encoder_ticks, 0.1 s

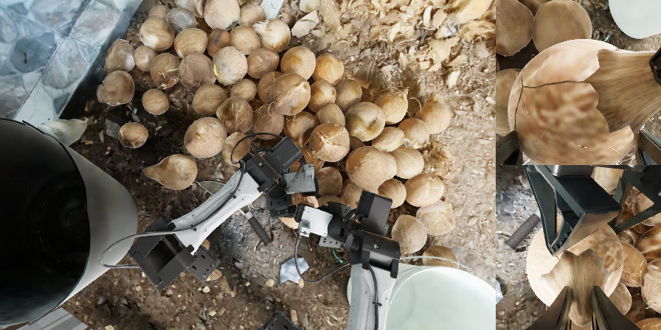R joints 22 100 86 -65 -30 -92, 302 4 300, -3 53 -85, 90 39 20, 17. L joints -10 93 67 -54 33 29, 300 65 256, 6 -56 -82, -68 -63 38, 81. Camera 200 129 1099, 12 10 -99, 63 -78 0
2298,3187,3028,1307,1704,1007,17,1939,3109,2815,1435,2425,2380,81

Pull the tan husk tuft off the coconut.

2293,3181,3040,1296,1708,1004,0,1939,3113,2820,1431,2427,2445,40
